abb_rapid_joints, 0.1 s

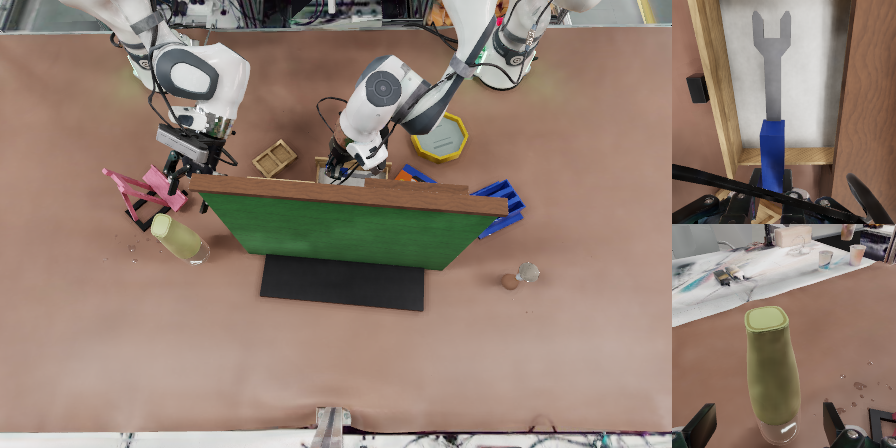R joints 11 3 26 -140 -87 129 136, 515 -329 193, 71 -40 -57, -49 -87 -1, 85. L joints -41 24 -12 -117 -19 154 -118, 383 -2 110, -4 -30 -95, 99 -13 0, 17. Camera 870 30 1042, -34 -1 -94, 0 100 -2
T_ROB_R: MoveAbsJ [10.6,3.2,25.9,-139.8,-86.8,129.0,135.9], vmax, fine, tool0;
T_ROB_R: g_MoveTo 85.0;
T_ROB_L: MoveAbsJ [-40.6,24.1,-12.5,-117.3,-18.7,153.6,-118.4], vmax, fine, tool0;
T_ROB_L: g_MoveTo 17.5;

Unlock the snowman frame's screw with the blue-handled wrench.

T_ROB_L: MoveAbsJ [-41.8,23.1,-11.1,-118.1,-17.2,153.4,-121.2], vmax, fine, tool0;
T_ROB_L: g_MoveTo 0.0;
